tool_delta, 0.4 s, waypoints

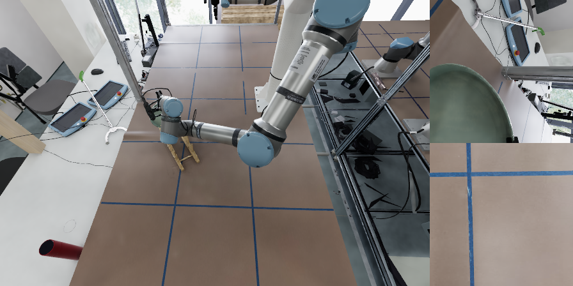R -14 821 1999, 6 100 3, 3 -4 100, 88. L -313 726 788, -42 56 71, -30 -83 47, 3. Camera 1013, -3 82 58, 100 3 0

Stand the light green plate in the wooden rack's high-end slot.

L500488507500500500497
